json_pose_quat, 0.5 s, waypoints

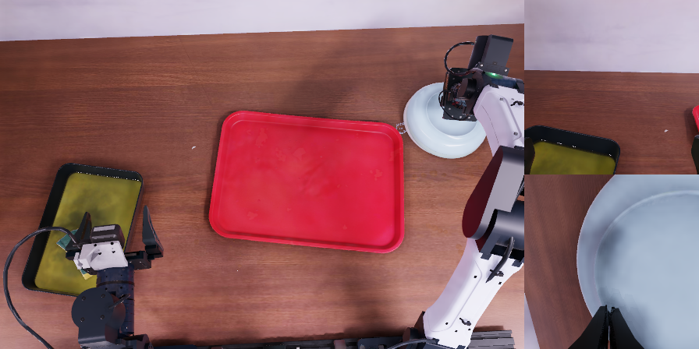R 519 -403 82, 50 -16 -85, -85 10 -52, 0. L 244 268 181, 99 8 -7, 8 -100 -1, 96. Camera 29 28 902, 37 -1 -93, -4 -100 0
{"right": {"position": [0.519, -0.403, 0.082], "rotation": [0.143, -0.629, 0.728, -0.232], "gripper": 0.000}, "left": {"position": [0.244, 0.268, 0.181], "rotation": [0.032, -0.732, -0.026, -0.680], "gripper": 0.096}}

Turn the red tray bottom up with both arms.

{"right": {"position": [0.375, -0.369, 0.121], "rotation": [0.168, -0.640, 0.683, -0.310]}, "left": {"position": [0.244, 0.268, 0.182]}}
